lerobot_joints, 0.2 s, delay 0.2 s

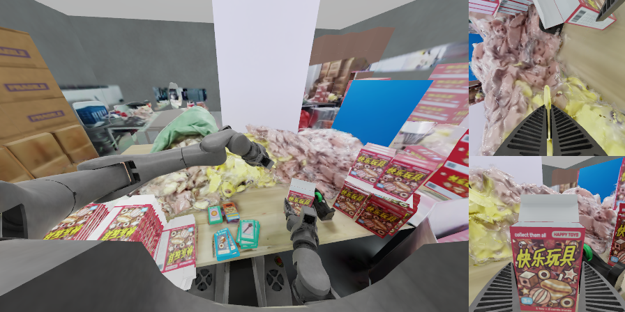R joints -129 4 -10 -126 -4 -4 -26, 195 -275 89, 91 -34 -22, -35 -94 0, 108. L joints 24 34 74 -116 36 26 -54, 351 -141 223, 58 -52 -62, -33 55 -77, 5. Base. Camera -241 25 599, 87 0 -50, 0 -100 0
{"right_j1.pos": -129.3, "right_j2.pos": 3.9, "right_j3.pos": -10.1, "right_j4.pos": -126.4, "right_j5.pos": -4.3, "right_j6.pos": -3.8, "right_j7.pos": -26.2, "right_grip.pos": 90, "left_j1.pos": 23.6, "left_j2.pos": 34.1, "left_j3.pos": 73.7, "left_j4.pos": -116.1, "left_j5.pos": 36.4, "left_j6.pos": 25.8, "left_j7.pos": -53.7, "left_grip.pos": 4, "forward.pos": 0.0, "left.pos": 0.0, "turn_left.pos": 0.0}

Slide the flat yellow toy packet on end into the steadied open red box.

{"right_j1.pos": -129.3, "right_j2.pos": 3.9, "right_j3.pos": -10.1, "right_j4.pos": -126.4, "right_j5.pos": -4.3, "right_j6.pos": -3.8, "right_j7.pos": -26.2, "right_grip.pos": 87, "left_j1.pos": 22.8, "left_j2.pos": 37.4, "left_j3.pos": 65.2, "left_j4.pos": -111.8, "left_j5.pos": 16.4, "left_j6.pos": 13.1, "left_j7.pos": -56.6, "left_grip.pos": 1, "forward.pos": -0.1, "left.pos": -0.1, "turn_left.pos": 0.0}
